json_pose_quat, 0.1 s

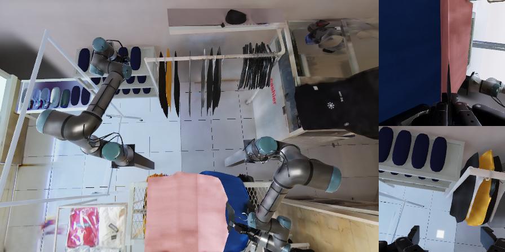R -584 -440 260, -20 6 -98, -14 99 9, 88. L 455 236 140, -37 -80 -47, -2 -49 87, 7. Camera 200 -12 1492, -26 1 -96, 4 100 0
{"right": {"position": [-0.584, -0.440, 0.260], "rotation": [0.098, 0.072, -0.992, -0.038], "gripper": 0.088}, "left": {"position": [0.455, 0.236, 0.140], "rotation": [0.492, 0.850, -0.103, -0.160], "gripper": 0.007}}

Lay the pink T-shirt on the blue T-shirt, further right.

{"right": {"position": [-0.583, -0.440, 0.260]}, "left": {"position": [0.454, 0.252, 0.122], "rotation": [0.503, 0.843, -0.104, -0.160], "gripper": 0.000}}
